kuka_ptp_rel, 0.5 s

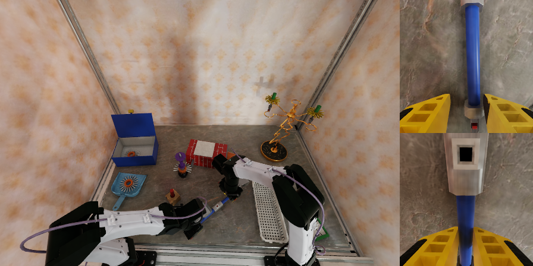R joints 38 112 75 -57 0 89, 262 -94 32, -5 -4 -100, -77 -63 7, 14. L joints -59 80 34 -21 -4 -10, 141 62 30, 25 -31 -91, -78 -63 0, 36. Camera -86 24 823, 69 3 -72, 4 -100 -1

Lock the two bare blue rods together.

R: PTP_REL {A1 -0.14, A2 -0.27, A3 0.48, A4 -0.85, A5 0.30, A6 -0.40}
R: GRIP(0.0)
L: PTP_REL {A1 0.48, A2 -5.92, A3 8.35, A4 -13.93, A5 0.21, A6 0.07}
L: GRIP(36.0)
